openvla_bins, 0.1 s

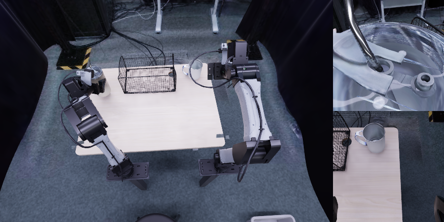R 239 -181 810, -2 -25 97, 100 -6 0, 97. L -386 -175 1012, 20 -65 73, 98 17 -11, 87. Camera 949, -2 -49 -87

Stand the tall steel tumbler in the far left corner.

128 128 128 128 128 128 255 122 113 137 128 131 133 210
